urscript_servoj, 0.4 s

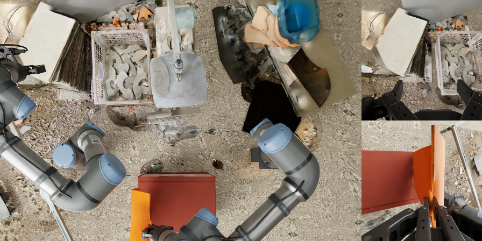R joints 41 -107 -74 -70 73 -52, -297 109 647, 1 42 -91, 0 91 42, 9. L joints -44 -53 -111 -85 70 39, 371 613 709, 48 1 -88, 4 -100 1, 88. Camera -10 3 1736, 14 -2 -99, -1 -100 2
servoj([0.7223, -1.8666, -1.2956, -1.2283, 1.2810, -0.9108]) # right
rq_move(228) # right
servoj([-0.7680, -0.9206, -1.9384, -1.4759, 1.2242, 0.6846]) # left
rq_move(0) # left

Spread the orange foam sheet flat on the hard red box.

servoj([0.8109, -1.6797, -1.6875, -1.0474, 1.2544, -0.8218]) # right
rq_move(255) # right
